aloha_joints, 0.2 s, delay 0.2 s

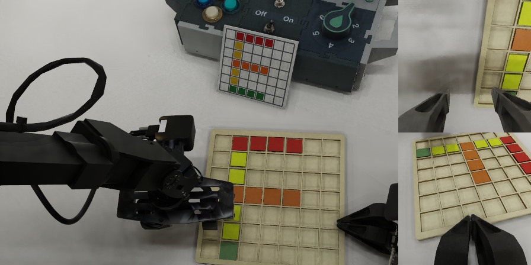R joints 9 43 67 -54 -67 -21, 190 -93 18, 23 81 -54, 96 -28 -1, 0. L joints -41 9 53 2 26 -43, 182 133 47, 1 -1 -100, 0 -100 1, 46. Camera 0 4 729, 42 16 -89, 7 -99 -14
[-0.712, 0.154, 0.932, 0.031, 0.461, -0.752, 0.68, 0.162, 0.756, 1.174, -0.939, -1.170, -0.363, 0.00]

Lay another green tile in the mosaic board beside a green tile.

[-0.410, 0.128, 0.950, 0.007, 0.470, -0.509, 0.69, 0.166, 0.755, 1.172, -0.931, -1.156, -0.358, 0.00]
